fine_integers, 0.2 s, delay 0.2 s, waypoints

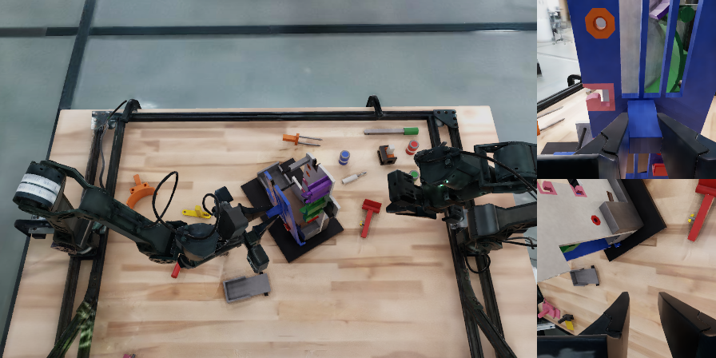R 9 -236 219, 2 58 -82, -3 -82 -58, 19. L 20 14 171, 50 -86 -13, -86 -51 0, 18. Camera -310 11 1041, 43 1 -90, 0 -100 -1
939,-23611,21877,-25250,510,-125,1924,2043,1368,17091,17052,-9766,14989,1786

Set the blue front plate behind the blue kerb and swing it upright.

974,-23639,21889,-25233,560,-149,1960,2052,1165,16995,17022,-9826,14994,0
